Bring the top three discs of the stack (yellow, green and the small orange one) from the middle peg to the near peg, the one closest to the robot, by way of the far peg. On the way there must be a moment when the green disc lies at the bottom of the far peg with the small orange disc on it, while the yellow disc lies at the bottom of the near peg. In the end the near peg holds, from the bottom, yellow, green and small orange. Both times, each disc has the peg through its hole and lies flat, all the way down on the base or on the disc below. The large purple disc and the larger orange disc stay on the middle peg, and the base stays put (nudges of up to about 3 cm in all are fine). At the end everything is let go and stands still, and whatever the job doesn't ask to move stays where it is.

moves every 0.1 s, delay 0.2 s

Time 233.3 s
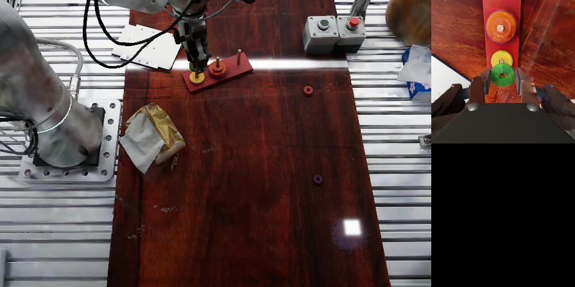C568 R490699381501600500461500592035e442529304

R497501503e503502497
R497502502
R497502500
R497501499
R498500498
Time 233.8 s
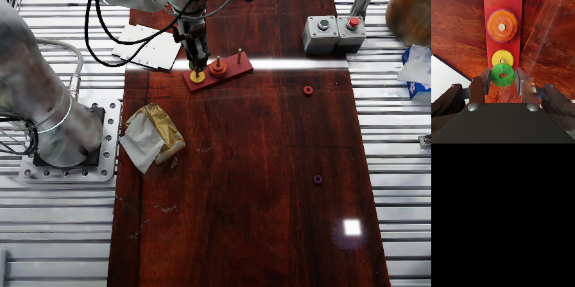C568 R490699381501600500461500592035e443529303

R498500497
R499500498
R501500500
hold
hold
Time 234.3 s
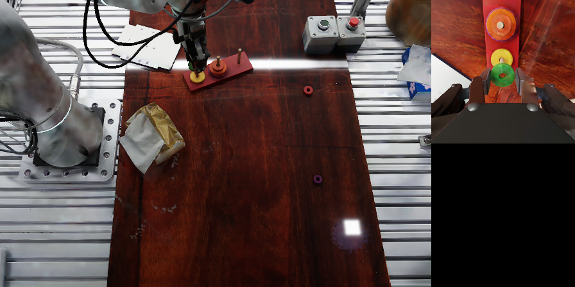C568 R489699381501600500462500592035e442529303

R500501501
R500502501
R500502501
R500500500
R500500500
hold
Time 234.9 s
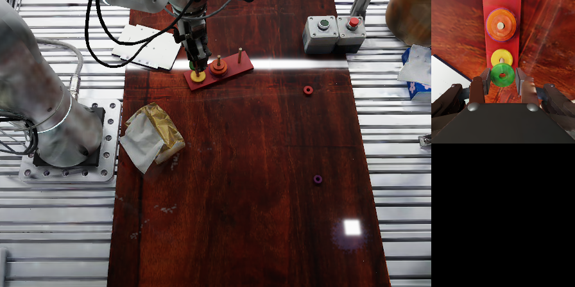C568 R490700381501600500461500592035e443529303

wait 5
R499500502
R498500504
R498500504
R499500504
R500501503
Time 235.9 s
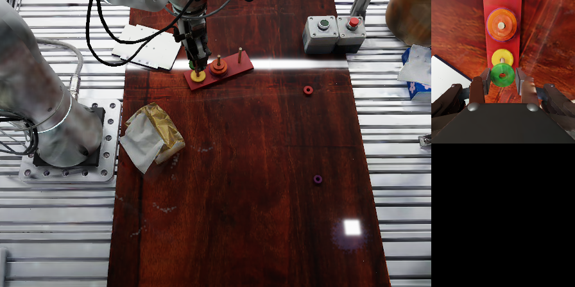C568 R490699382501600500461500592035e443530303

R501501502
R502500501
R502499499
R503499498
R502499498
